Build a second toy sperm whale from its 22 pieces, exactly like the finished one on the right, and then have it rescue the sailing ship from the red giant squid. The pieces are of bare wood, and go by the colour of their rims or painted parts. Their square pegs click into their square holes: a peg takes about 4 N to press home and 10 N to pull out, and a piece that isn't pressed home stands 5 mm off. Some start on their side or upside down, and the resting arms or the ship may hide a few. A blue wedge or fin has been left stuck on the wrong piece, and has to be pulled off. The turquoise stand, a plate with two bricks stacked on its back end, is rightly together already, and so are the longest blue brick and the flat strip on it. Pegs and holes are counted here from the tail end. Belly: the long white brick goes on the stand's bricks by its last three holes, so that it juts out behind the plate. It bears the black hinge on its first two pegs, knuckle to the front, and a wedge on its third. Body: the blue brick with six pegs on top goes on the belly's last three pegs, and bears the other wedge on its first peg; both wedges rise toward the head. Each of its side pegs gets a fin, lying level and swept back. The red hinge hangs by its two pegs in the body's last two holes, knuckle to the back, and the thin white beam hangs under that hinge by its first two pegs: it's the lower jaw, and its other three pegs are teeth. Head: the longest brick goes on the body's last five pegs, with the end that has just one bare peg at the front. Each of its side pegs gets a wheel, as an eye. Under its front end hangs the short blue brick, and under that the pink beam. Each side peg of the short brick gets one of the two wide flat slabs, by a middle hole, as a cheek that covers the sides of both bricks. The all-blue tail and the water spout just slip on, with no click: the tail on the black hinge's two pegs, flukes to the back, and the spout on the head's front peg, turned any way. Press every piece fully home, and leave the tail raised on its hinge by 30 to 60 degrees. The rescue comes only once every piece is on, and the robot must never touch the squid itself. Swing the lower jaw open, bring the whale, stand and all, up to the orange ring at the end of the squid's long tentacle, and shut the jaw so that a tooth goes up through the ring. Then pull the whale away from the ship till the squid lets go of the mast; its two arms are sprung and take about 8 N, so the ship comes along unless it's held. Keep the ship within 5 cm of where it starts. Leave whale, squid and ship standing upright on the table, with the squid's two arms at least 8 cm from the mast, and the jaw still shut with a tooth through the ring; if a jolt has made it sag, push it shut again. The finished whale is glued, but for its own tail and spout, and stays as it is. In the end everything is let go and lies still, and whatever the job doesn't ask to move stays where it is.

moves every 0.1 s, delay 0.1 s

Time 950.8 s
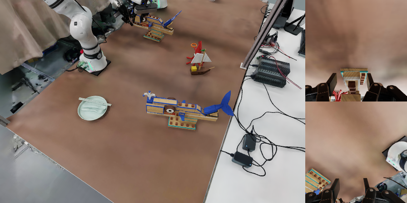C555 R473638495479595524409490460048e369557483 L454708607564569466548499588059e493581666

L503511499501500504500
L503510500501500504500
L502508502501500503500
L500506502501500503500
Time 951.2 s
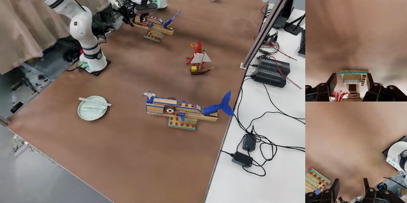C555 R473638495479595524409490460048e369557483 L455710606564569466548499588059e493581665

L499505503501500504500
L499505502500500504500
L499504502500500504500
L500504503
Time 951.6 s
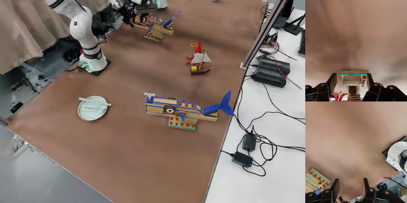C555 R473638495479595524409490460048e369557483 L455711606563570466547500588059e493581665

L501502504
L501501503
L500499502
L500498501
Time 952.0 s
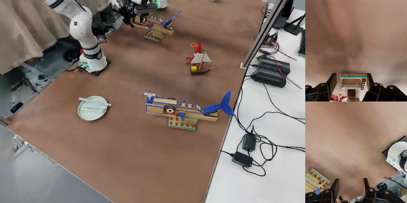C555 R473638495479595524409490460048e369557483 L455712607562571467547500588059e494581664

L500498501
L500498500
L501498500
L501497499
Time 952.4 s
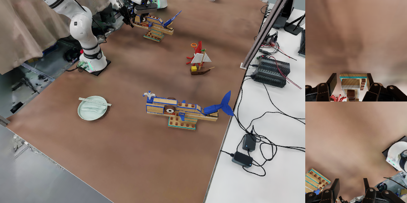C555 R473638495479595524409490460048e369557483 L455711607562571466548500588059e494581665

L501498499
L501498499
L501498499
L501498499
L501498499
L501498500
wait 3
L500500500501500499460
